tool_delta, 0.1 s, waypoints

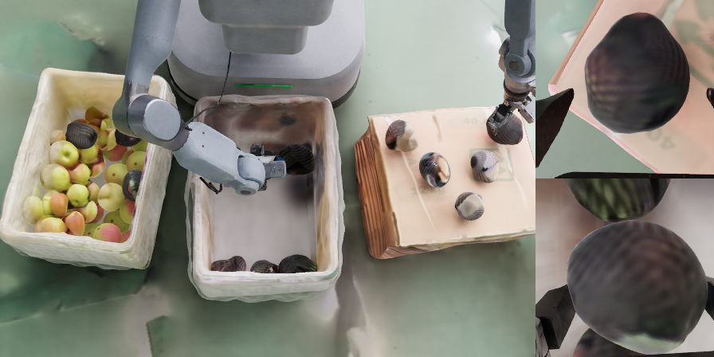R 19 1856 714, 14 90 42, 9 41 -91, 87. L 672 1661 765, 17 98 -12, -74 4 -67, 101. Camera 1924, 2 94 34, 100 -2 0

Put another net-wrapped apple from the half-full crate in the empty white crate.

R501502504500501500489 L500500506500500500501
